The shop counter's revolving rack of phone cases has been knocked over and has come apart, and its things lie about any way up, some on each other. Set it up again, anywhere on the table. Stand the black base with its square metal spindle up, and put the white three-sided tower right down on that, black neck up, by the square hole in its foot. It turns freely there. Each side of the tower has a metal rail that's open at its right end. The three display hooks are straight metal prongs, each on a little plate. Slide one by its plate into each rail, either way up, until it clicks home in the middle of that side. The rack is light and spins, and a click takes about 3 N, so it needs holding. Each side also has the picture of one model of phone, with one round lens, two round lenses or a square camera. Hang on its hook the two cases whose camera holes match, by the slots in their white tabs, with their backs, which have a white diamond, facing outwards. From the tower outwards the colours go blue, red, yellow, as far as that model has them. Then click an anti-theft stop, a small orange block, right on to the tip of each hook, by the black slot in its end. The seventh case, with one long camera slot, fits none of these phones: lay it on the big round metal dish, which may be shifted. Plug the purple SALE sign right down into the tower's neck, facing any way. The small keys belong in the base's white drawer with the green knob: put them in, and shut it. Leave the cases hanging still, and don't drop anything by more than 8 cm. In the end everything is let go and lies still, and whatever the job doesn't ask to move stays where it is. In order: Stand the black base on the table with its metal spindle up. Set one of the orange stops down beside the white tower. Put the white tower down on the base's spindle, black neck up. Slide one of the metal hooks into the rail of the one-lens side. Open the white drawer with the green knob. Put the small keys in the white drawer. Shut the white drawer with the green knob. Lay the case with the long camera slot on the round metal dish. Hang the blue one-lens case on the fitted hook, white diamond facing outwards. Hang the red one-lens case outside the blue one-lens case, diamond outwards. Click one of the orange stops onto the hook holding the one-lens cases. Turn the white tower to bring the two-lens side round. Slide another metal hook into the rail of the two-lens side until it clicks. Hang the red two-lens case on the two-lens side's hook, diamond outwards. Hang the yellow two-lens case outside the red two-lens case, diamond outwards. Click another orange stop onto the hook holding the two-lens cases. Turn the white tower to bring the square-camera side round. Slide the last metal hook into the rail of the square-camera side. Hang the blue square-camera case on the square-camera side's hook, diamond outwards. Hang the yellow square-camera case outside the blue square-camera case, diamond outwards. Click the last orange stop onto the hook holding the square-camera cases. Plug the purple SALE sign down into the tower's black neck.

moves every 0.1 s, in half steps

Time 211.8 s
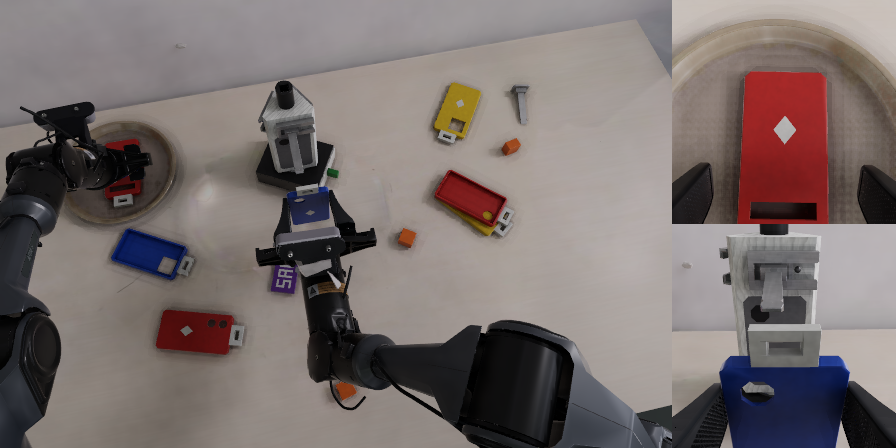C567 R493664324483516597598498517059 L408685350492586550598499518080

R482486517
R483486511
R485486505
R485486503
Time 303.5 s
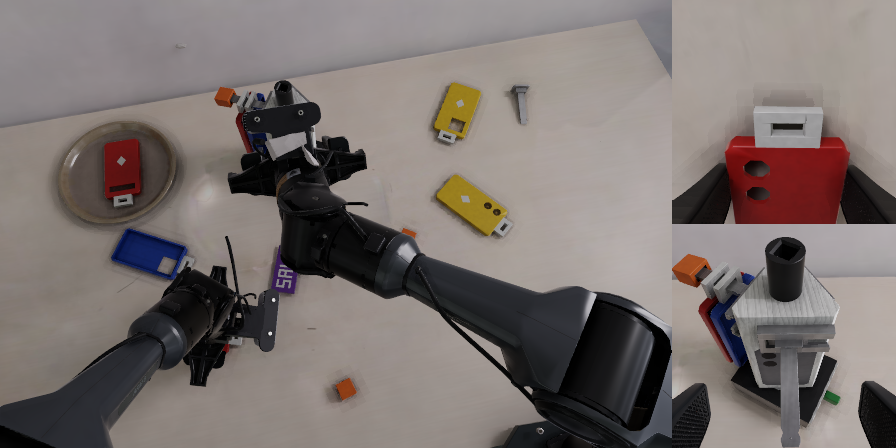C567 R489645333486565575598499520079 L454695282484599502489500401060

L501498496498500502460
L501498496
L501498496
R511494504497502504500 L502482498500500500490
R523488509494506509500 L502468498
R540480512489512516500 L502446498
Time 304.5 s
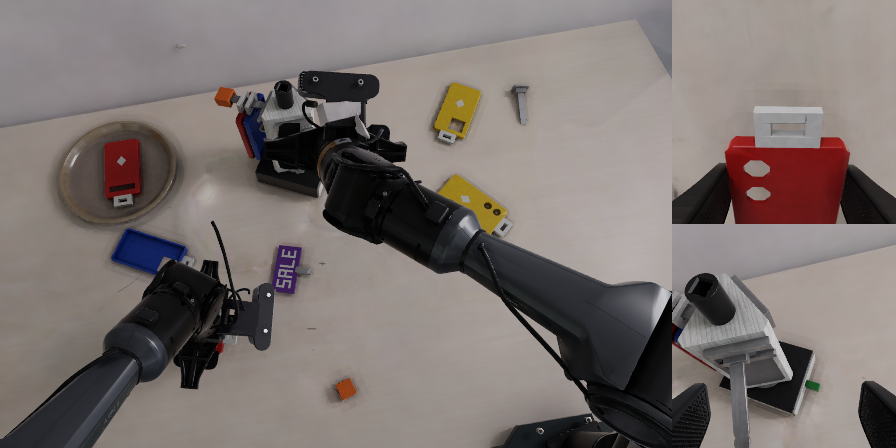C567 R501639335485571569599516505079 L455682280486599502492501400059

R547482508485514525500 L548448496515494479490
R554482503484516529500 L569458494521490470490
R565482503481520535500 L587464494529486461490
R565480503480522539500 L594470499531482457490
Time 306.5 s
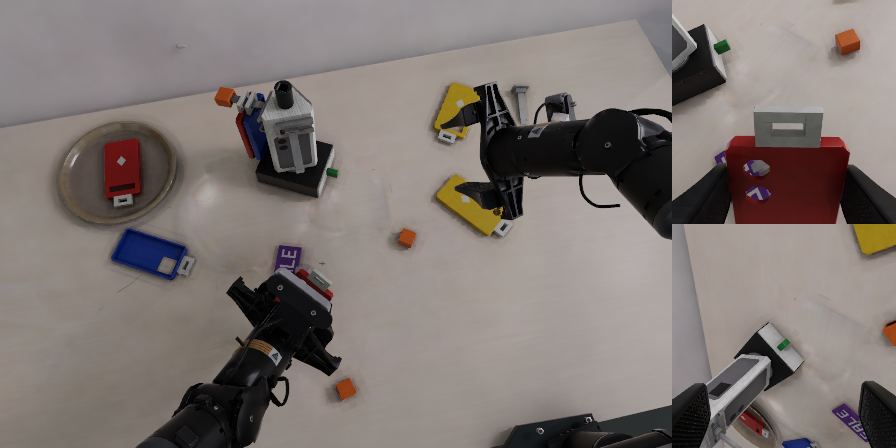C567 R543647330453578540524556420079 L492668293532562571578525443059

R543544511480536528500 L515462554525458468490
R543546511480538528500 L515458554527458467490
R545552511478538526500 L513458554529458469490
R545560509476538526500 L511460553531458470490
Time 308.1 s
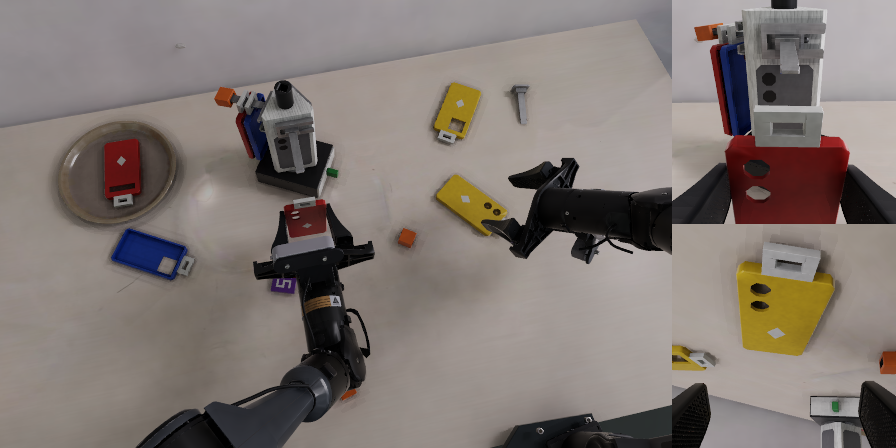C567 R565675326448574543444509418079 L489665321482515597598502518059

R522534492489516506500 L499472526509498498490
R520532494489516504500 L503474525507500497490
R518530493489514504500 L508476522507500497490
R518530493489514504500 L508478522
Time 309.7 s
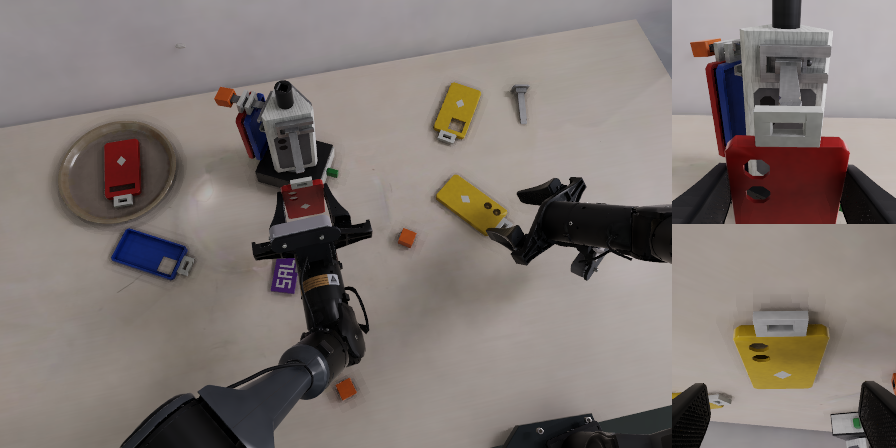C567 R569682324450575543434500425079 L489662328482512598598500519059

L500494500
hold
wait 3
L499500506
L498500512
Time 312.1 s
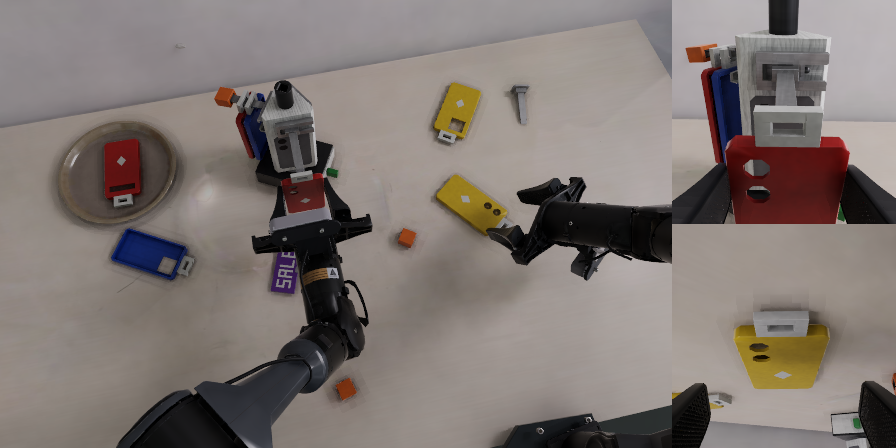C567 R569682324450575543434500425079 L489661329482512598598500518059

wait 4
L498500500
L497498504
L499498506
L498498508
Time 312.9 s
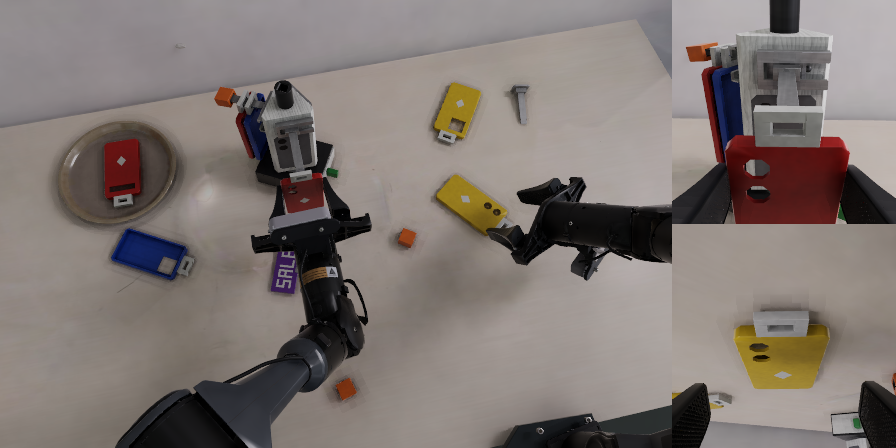C567 R569682324450575543434500425079 L489662330482513597598501518059

L500498510
L498498512
L499500514
L500500510
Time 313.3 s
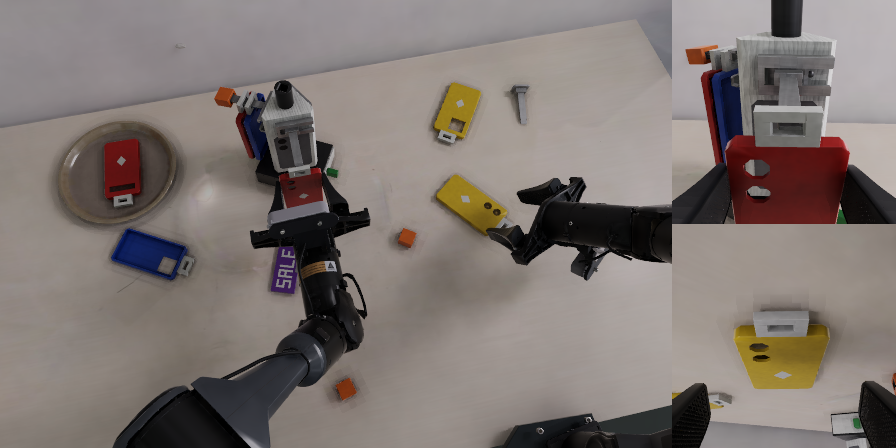C567 R569682324450575543434500425079 L488661332481513597598500519059

L501500506
hold
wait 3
R492510507 L499500514
R485522515 L497498526
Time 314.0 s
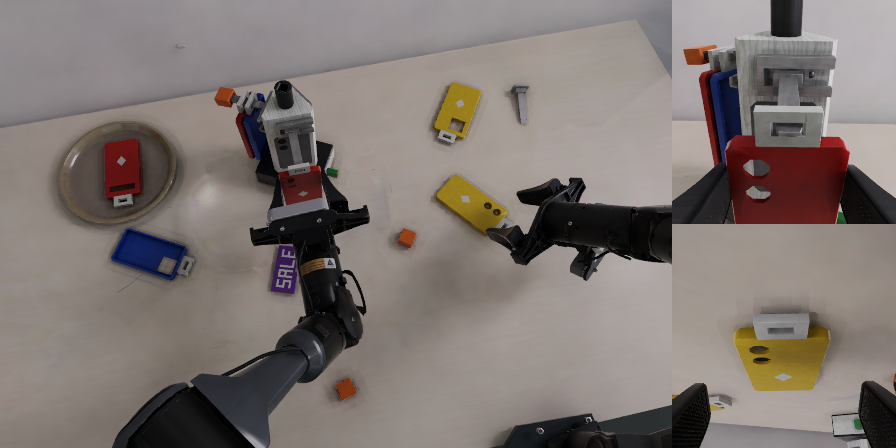C567 R569682324450575543434500425079 L488661332481513597598500519059

R481528521 L495498534
R483526523 L495496536
R490514518 L497498522
R492510517 L498498520
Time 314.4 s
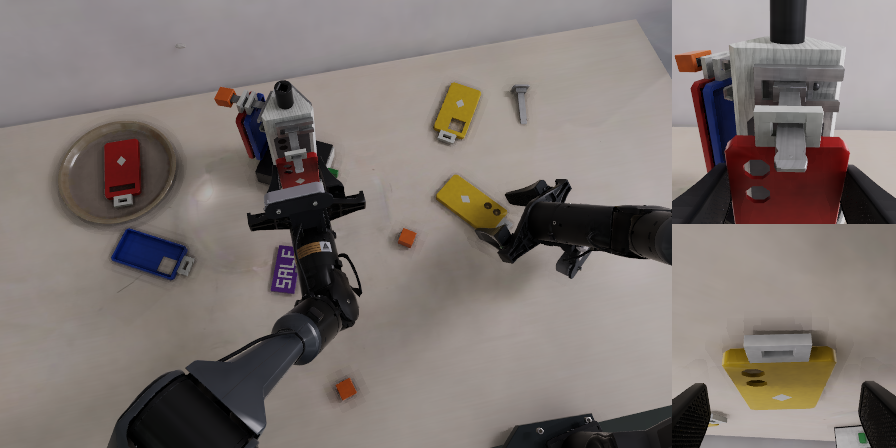C567 R566687327450576543434499425079 L487661338481513597598500519059

R490510516 L498498518
R490510516 L498498520
R493506513 L499498514
R494504511 L500498508
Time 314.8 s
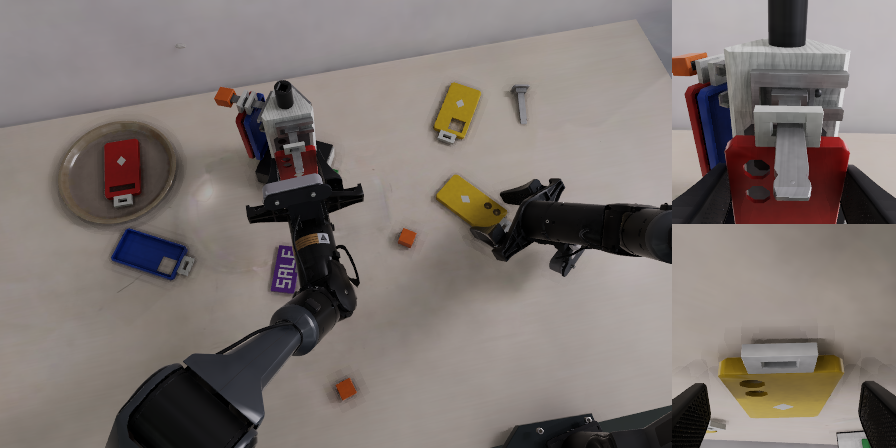C567 R565690328451576543434499425079 L486661341481513597598500519059

R491506512 L502498502
R491508514
R491508514
R494504511
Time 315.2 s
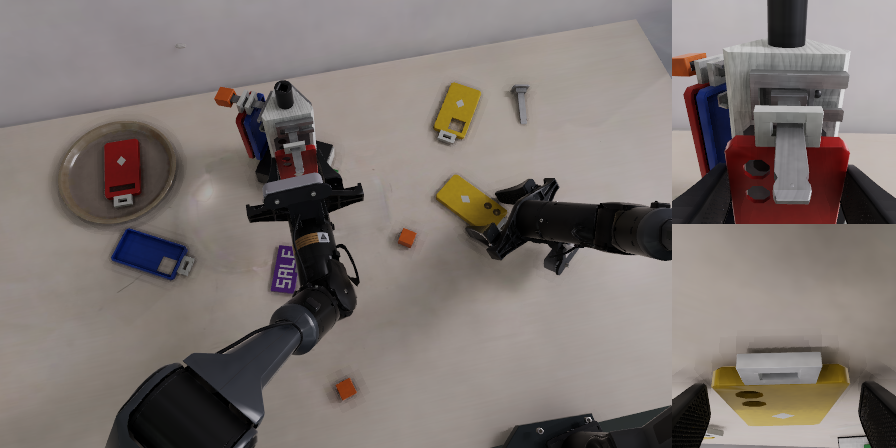C567 R563691329451576543434499425079 L486661341481513597598500519059

R496500507
R499498504
R499498504
hold
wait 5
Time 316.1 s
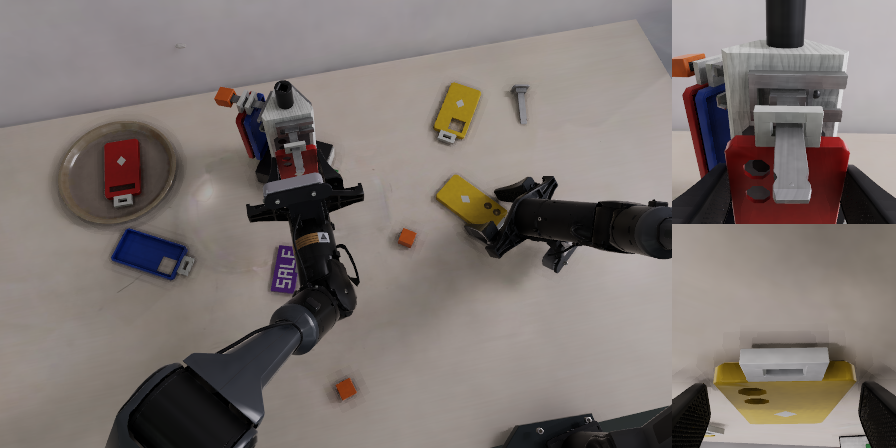C567 R563691330451575543434500425079 L487661341482513597598500519059

hold
hold
R500500500500498500460 L500500500500500500522
R500500500500498500460 L500500500500500500522
R500500500500500500460 L500500500500500500518
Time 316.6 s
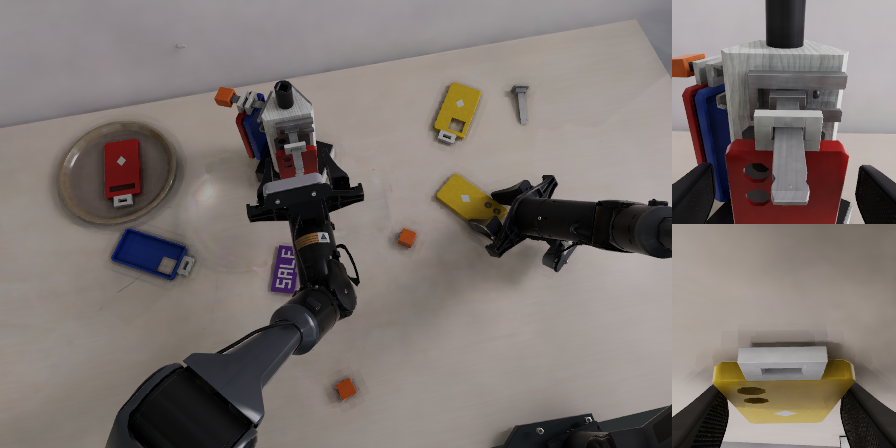C567 R563691330451575544434500425059 L487661341482513597598500518079

R500500498500500500460
R500500498500500500460
R500502498500500500460
hold
R498490498 L505498487
R498478498 L508494473
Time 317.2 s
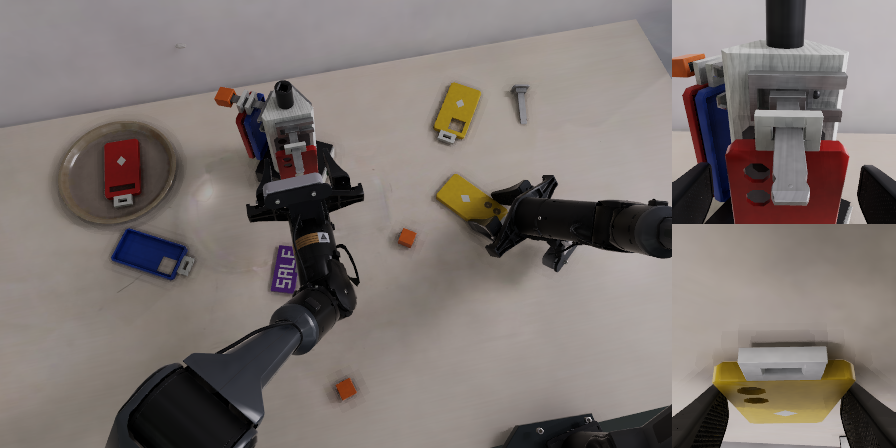C567 R563691330451575543434500425059 L486661341482513597598501518080

R498460500 L511494455
R498446500 L512492441
R497432504502498498490 L511494427500502500500
R496422507 L509494418500504502500
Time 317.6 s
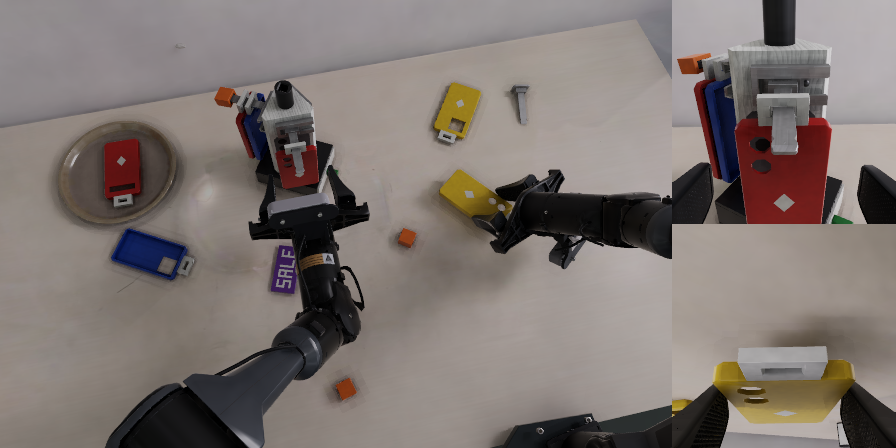C567 R563684330451576543434500425059 L489660332483513598599503516080

R485412515510486492490 L501500416496514507500
R472410519515476487490 L497508418496524511500
R473432513512478490490 L498508442496522509500
R469438514515474487490 L498512449494526509500
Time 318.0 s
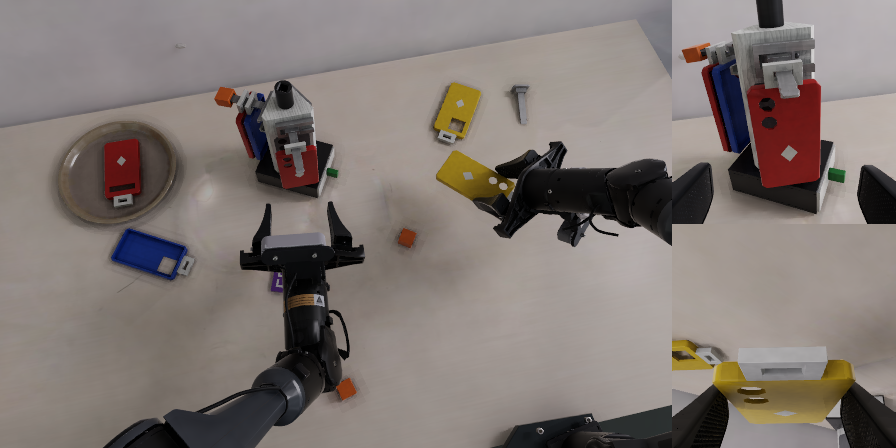C567 R560673333452577542442508419059 L488661320494516598599510505080

R464438517518470481490 L497516444492532511500
R457432520521464476490 L499528434487540512500
R453432519524462474490 L502536431483542511500
R452436517524462474490 L505542426480542510500
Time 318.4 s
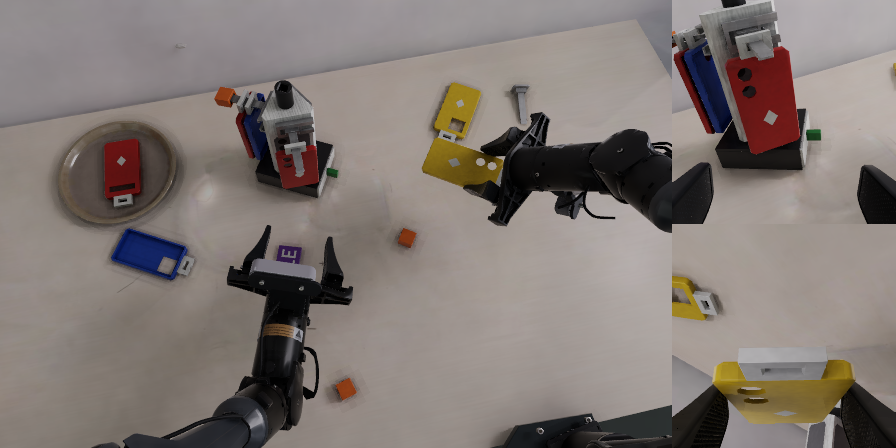C567 R554665336454579541461524411059 L488665310514523596597517482080

R450440514524464474490 L508544422478542510500
R451444510522464474490 L509544418476542507500
R451446508522466474490 L507546418476540505500
R468460506516476481490 L504532440481526502500
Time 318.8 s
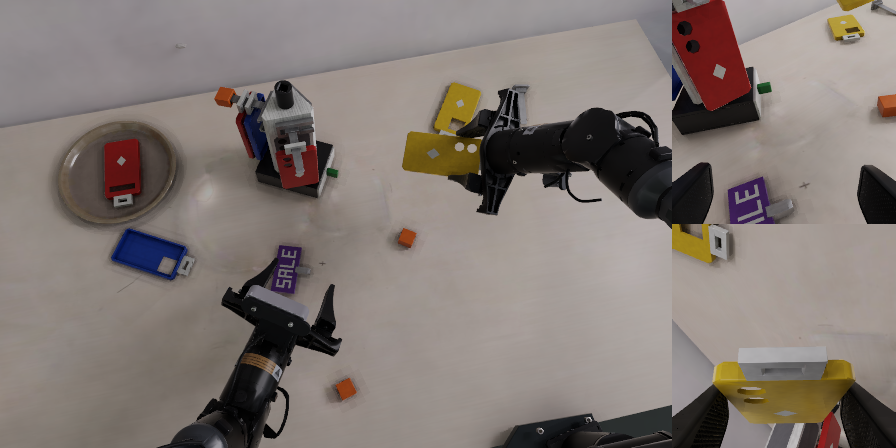C567 R545659337457581540485537408059 L490671297534536587589519457080

R469462504516476481490 L507532438481526502500
R463462502519474479490 L506534432479528504500
R471466504516478483490 L502530441481522502500
R465468501516476481490 L506532434481526504500
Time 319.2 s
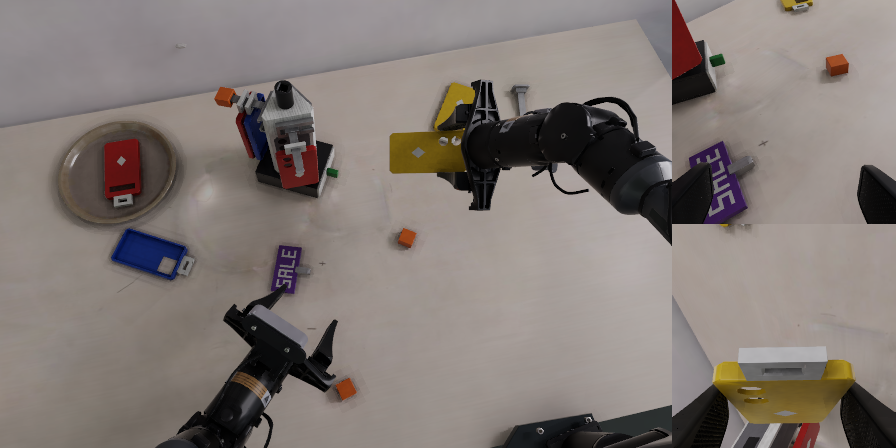C567 R540655337460582540502545411059 L492676288546544577580516443080

R461468500519474479490 L505532426479528504500
R469472502516480481490 L503528435481522502500
R465474499517478479490 L506528430479526502500
R462476496517476477490 L508528424477528503500
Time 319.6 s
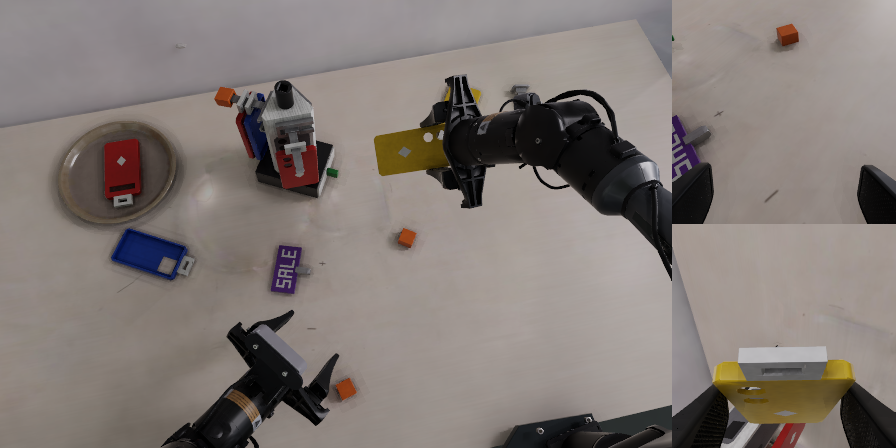C567 R534652337464583542518551416059 L493679277556552564570512430080

R468480497514478480490 L503524435481522502500
R464484495515476479490 L507526428481528504500
R459488491516474473490 L508524422479532504500
R473490494512482480490 L504518440483524505500
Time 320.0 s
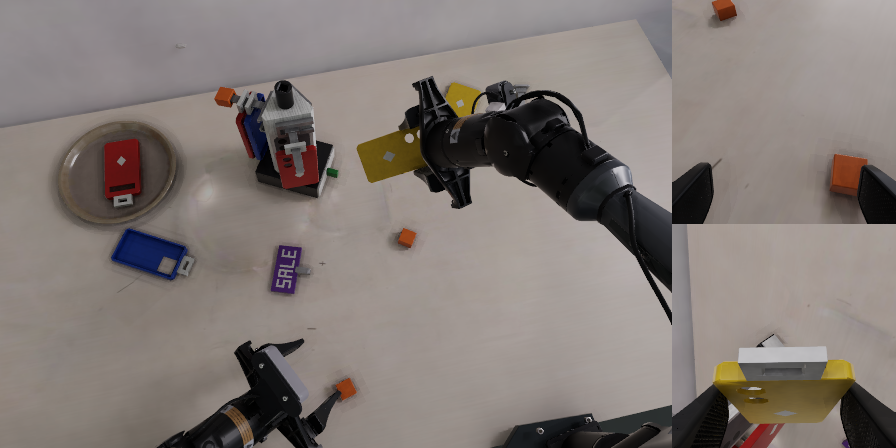C567 R528651335468584544537554424059 L496682266565559548556506418080

R468492489515478477490 L509516438483528505500
R464494486516476473490 L511514437485532505500
R459498483519472467490 L506512452487524503500
R455500478519470465490 L502508470491512502500
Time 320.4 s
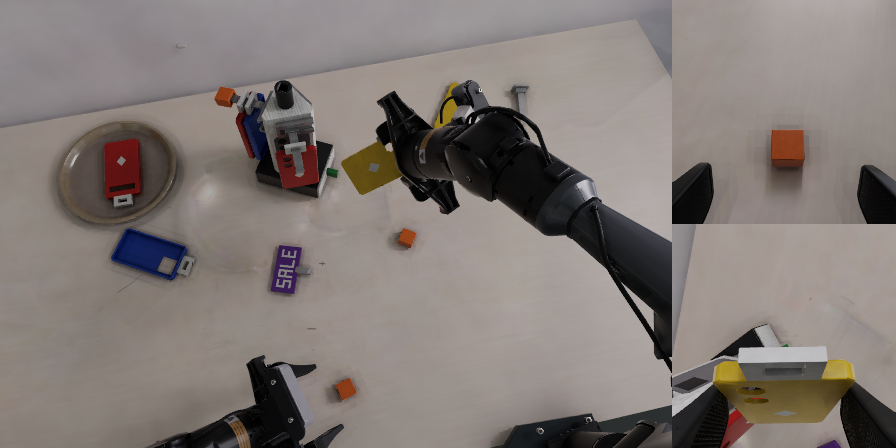C567 R523651333474585546553553433059 L498684258570562534542502409080

R458506477520470463490 L496506489494500501500
R460508475520470463490 L495504497
R462510476522470464490 L496502497
R464510474522470464490 L496504497
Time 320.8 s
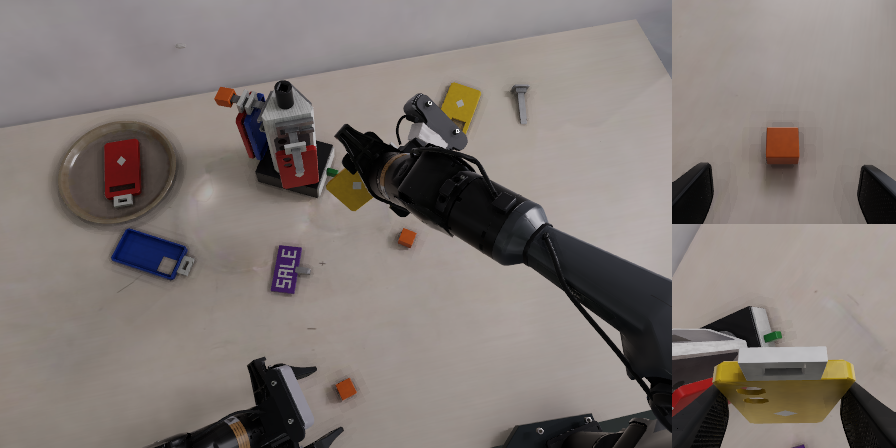C567 R514653327483584552576545453059 L498684257570563532541501409080

R467514473522470464490 L496504497
R469518471522470464490 L496502497
R469518471524470464490 L496502497
R467518473526470464490
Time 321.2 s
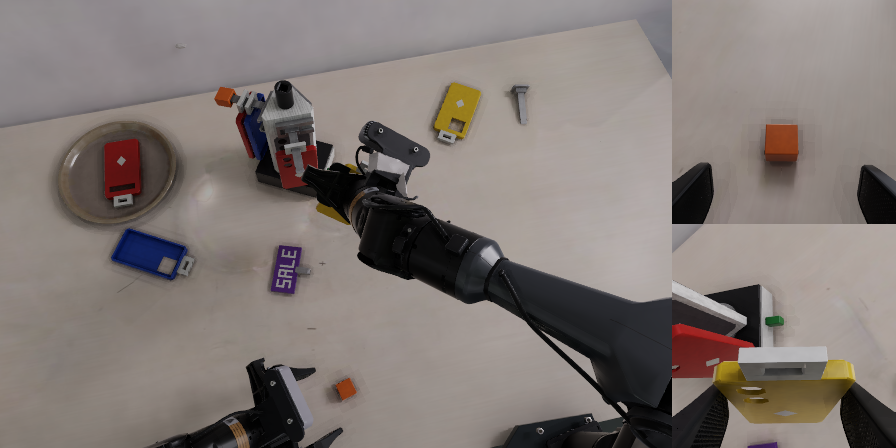C567 R509656323488580558589535470059 L498684257570563532542500409080

R467516473525470466490
R464514474527470469490
R464514474527470469490
R462514476527468469490
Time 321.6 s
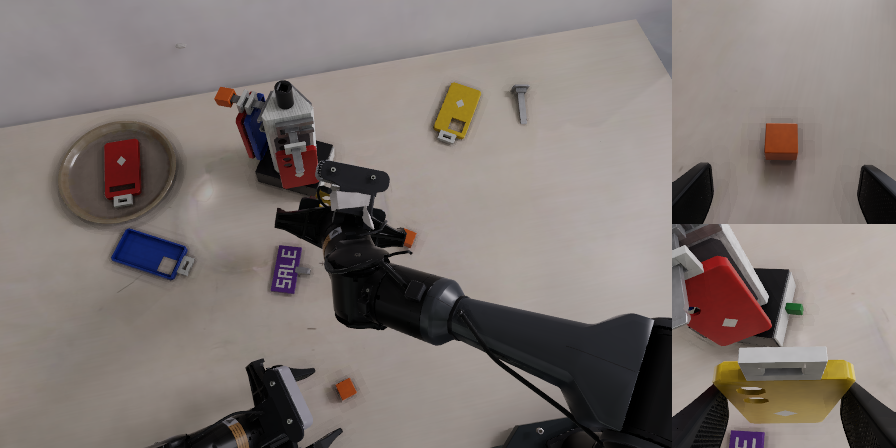C567 R501660317489572568598520495059 L497684257570564532542500409080

R461514480526468471490
R459514483526466471490
R462510504523472476490
R467506522518478481490
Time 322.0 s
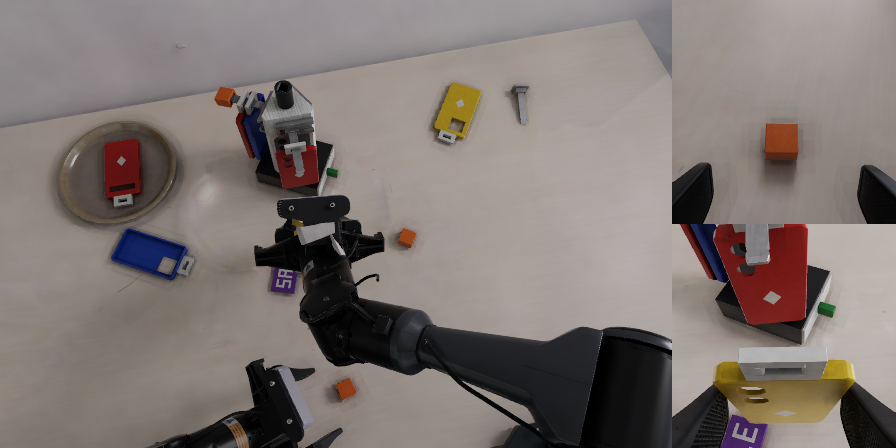C567 R495663314486566574599506514059 L497684257570563532542500409080

R474500529515484489490
R481494533509490494490
R487490534507494497490
R491488533
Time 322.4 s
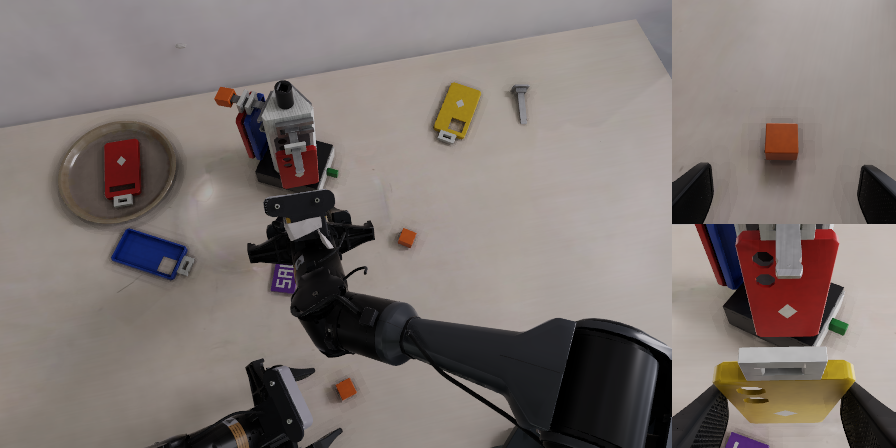C567 R492665319485563576598500520059 L497684257570564532542500409080

R494488529
R495488525
R495490525
R495490525500500502490
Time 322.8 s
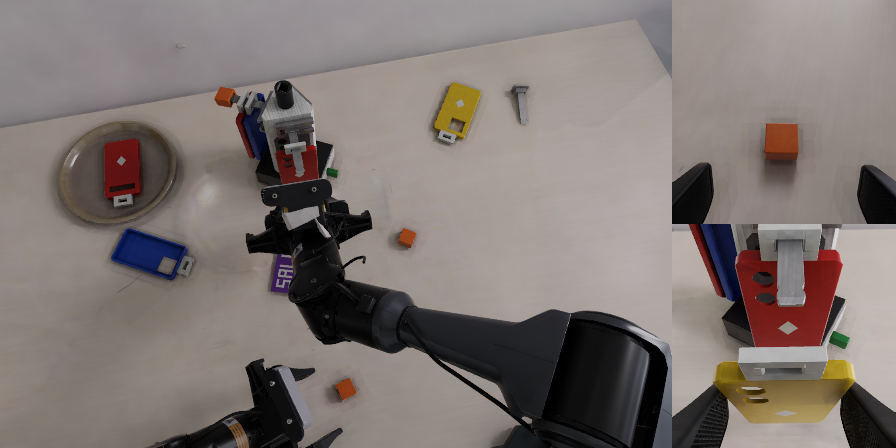C567 R491664322485563576598499520059 L497684257570564532542500409080

R496492520
R497492514
R498494508
R497494505
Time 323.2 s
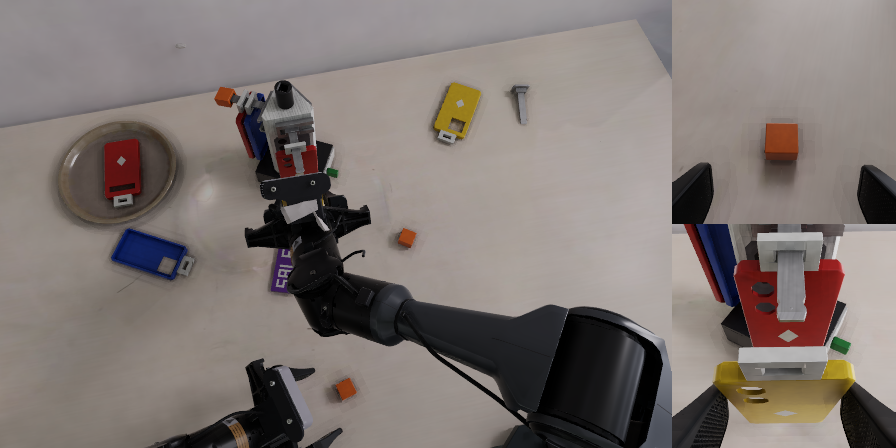C567 R491664323485563576598499520059 L497684257570564532542500409080

R499492506
R499492506
R499494506
R499494504
R500496502
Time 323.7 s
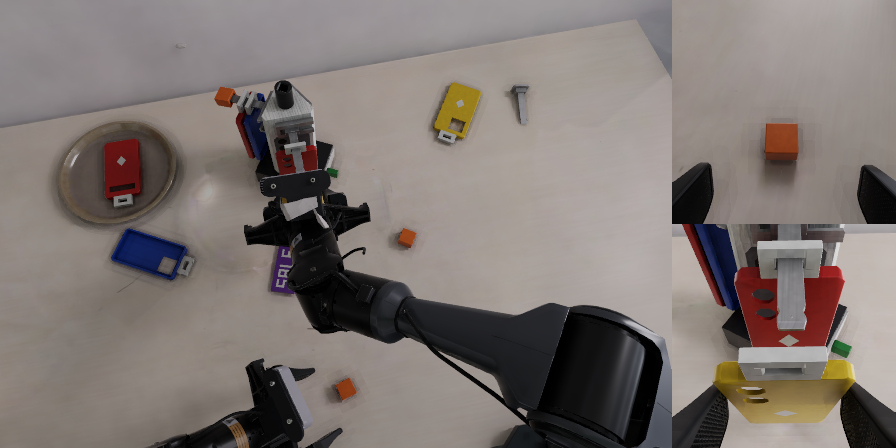C567 R490664324484563576598500520059 L497684257570564532542500409080

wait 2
R501498506
R502496511
R503496517502498500490
R501500513
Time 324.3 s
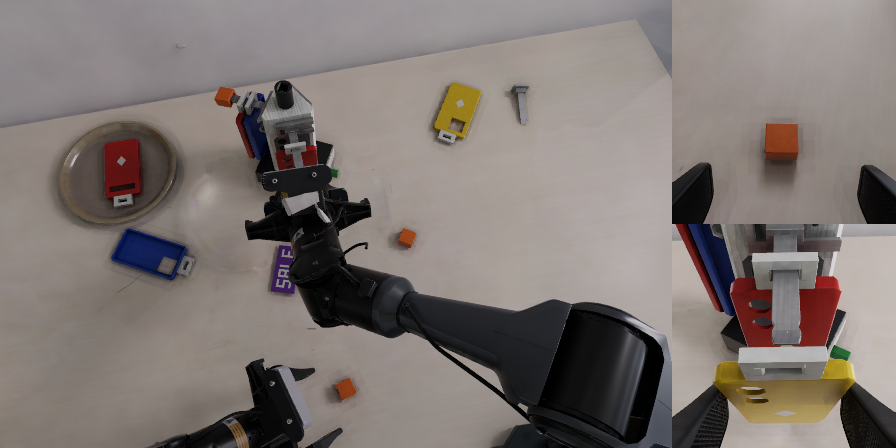C567 R491663326484563576598501520059 L497684257570564532542500409080

R501500506
hold
hold
hold
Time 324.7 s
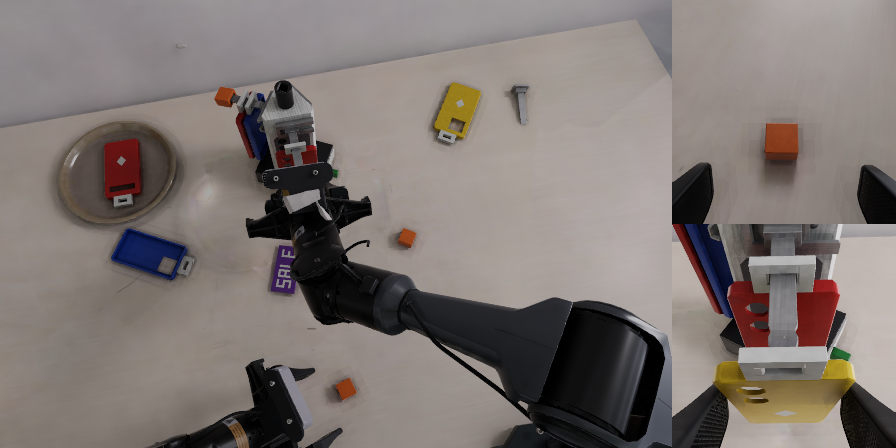C567 R491663326484563576598501520059 L497684257570564532542500409080

hold
hold
R500502502
R501502504
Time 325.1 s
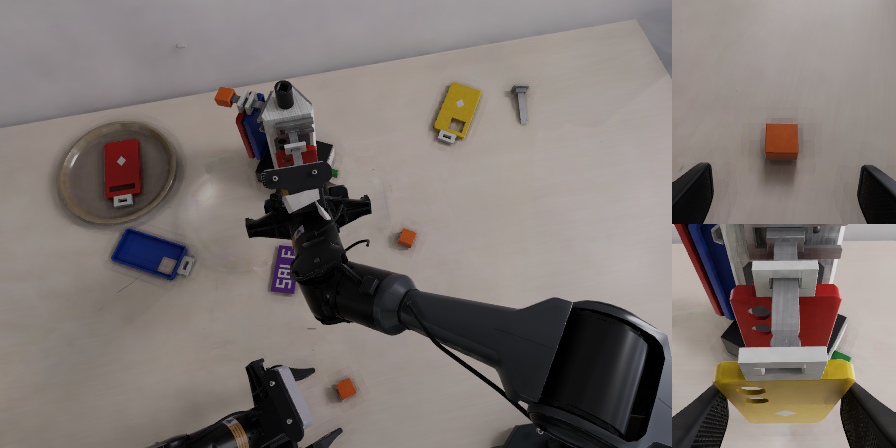C567 R491663326483562576598500521059 L497684257570564532542500409080

R501502506
R500502508
R498502512
R495500515
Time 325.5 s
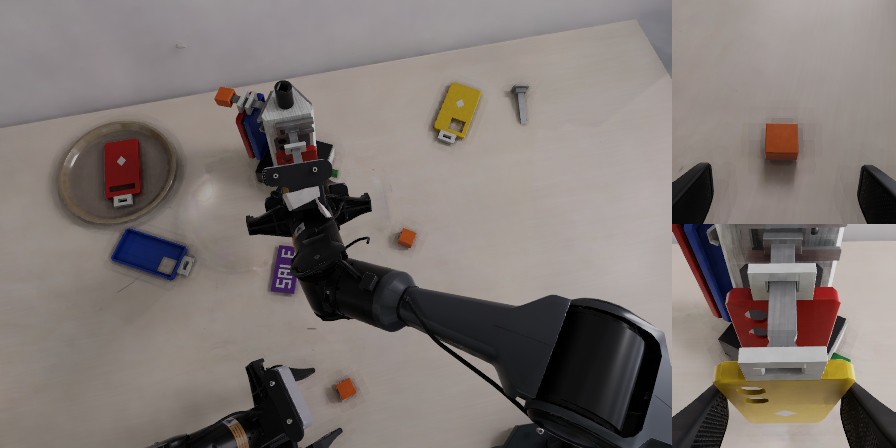C567 R491663327484562576598500521059 L497684257570564532542500409080

R496500511
R499500506
R500498502
hold
hold
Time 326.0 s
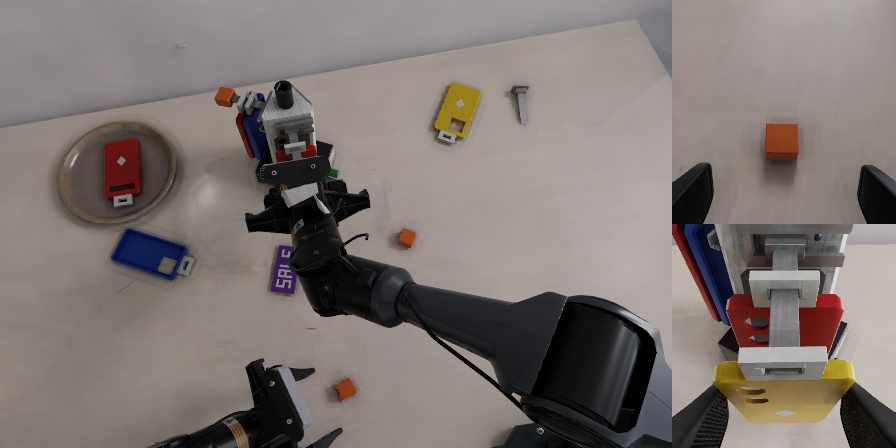C567 R490663329483562577598499522059 L497684257570564532542500409080

R497498514 L513510507500500500467
R495498525 L524518513502500500467
R493498533 L531522517502502498480
R493500535498502500490 L538520516
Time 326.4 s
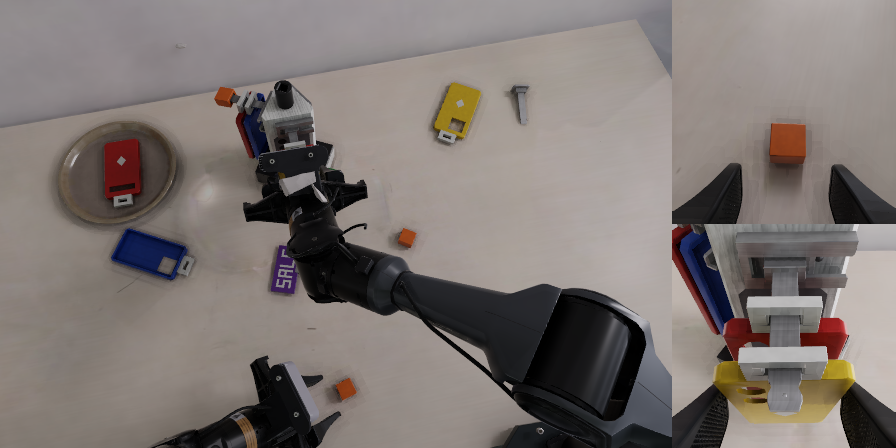C567 R489663333484562577598500521059 L499688258569565533544499410047

R495500523 L530510512503504496500
R498502510 L527508510
L525510507
L527510508
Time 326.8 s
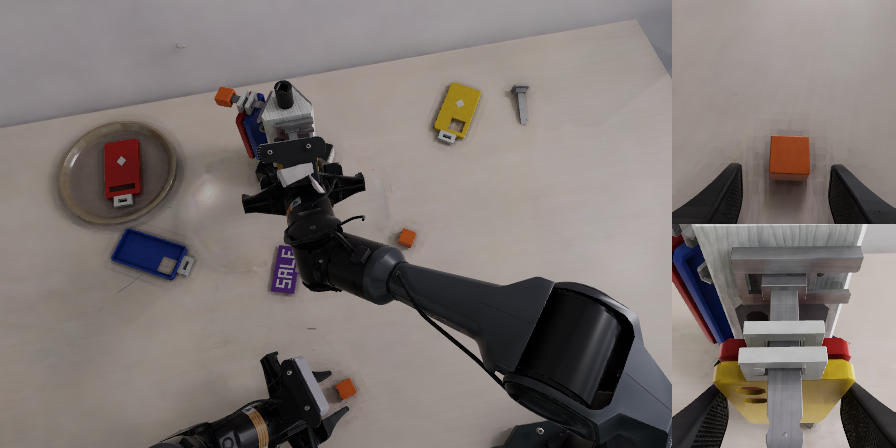C567 R489663335484563576598500521059 L502690260569565533544499410047

L522506504
L521504506505504497500
L522506504
L525508507
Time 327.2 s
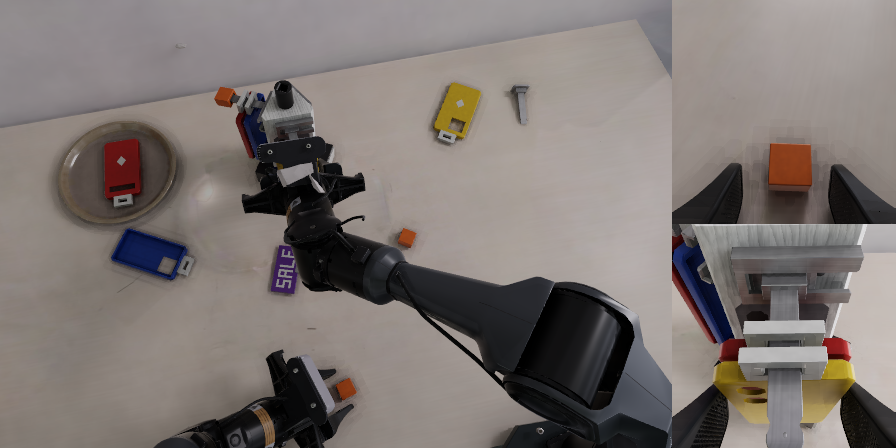C567 R489663335484563576598500520059 L504691261569564533544499410047

L523508507
L520504504
L516500501
L514498501
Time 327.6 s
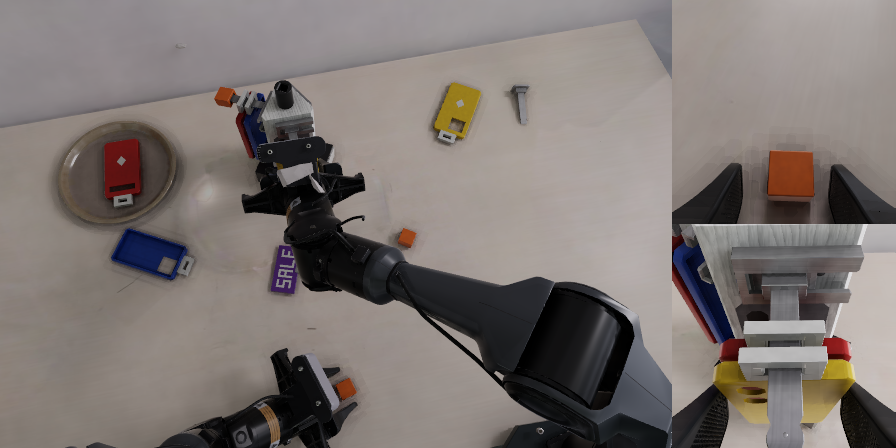C567 R489663335484563576598500520059 L505692261569564533544499410047

L512498500
L512498500
L512498500
L510498500
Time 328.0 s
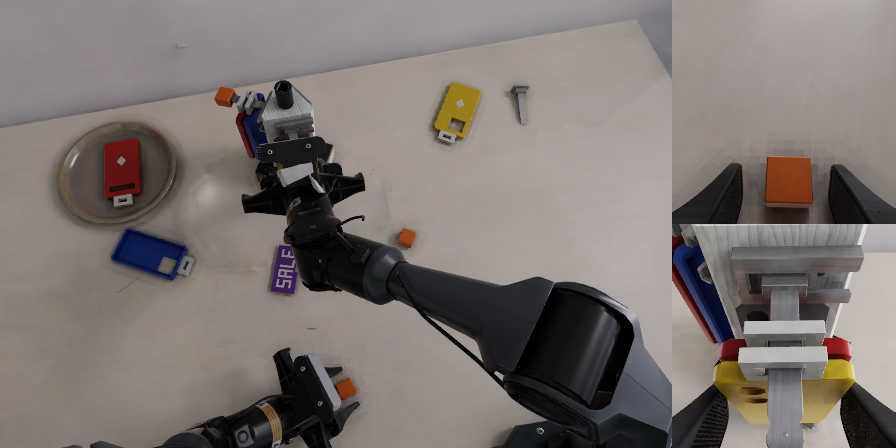C567 R489663335484563576598500520059 L506692261570564533543500410047

L506498499
hold
hold
hold
hold
